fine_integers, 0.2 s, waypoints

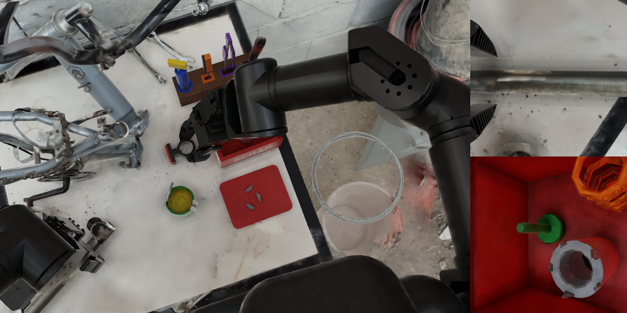R 448 63 17, -1 47 -88, -100 -2 0, 40. L 300 340 18, 0 0 -100, 86 51 0, 56. Camera 160 53 1041, 22 -8 -97, -33 -94 0
44787,6254,1654,-19703,19321,4880,3975,30008,34024,1760,-15553,-27285,66,5629

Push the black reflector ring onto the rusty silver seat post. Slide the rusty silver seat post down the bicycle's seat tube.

44769,6374,1713,-19674,19335,4909,2378,29979,34185,1541,-15625,-27190,-51,1577
